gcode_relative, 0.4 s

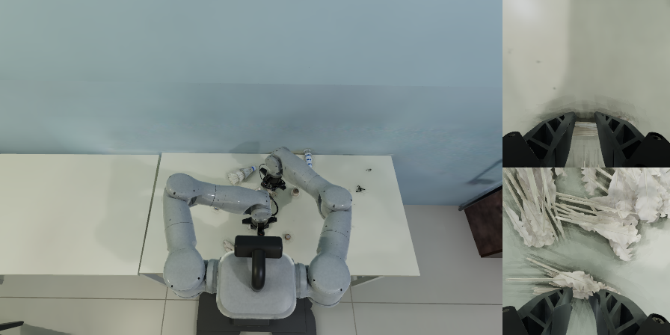R 477 -64 15, -9 8 -99, 67 74 0, 20. L 271 -13 14, -7 0 -100, -10 99 0, 19. Camera -116 15 1334, 47 1 -88, 4 -100 1

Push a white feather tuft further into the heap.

T1 G91 G1 X-9.2 Y7.5 Z0.3 A0.9 B0.9 C0.6 S21.2
T2 G91 G1 X23.5 Y2.3 Z0.3 A0.2 B-3.0 C0.8 S17.9
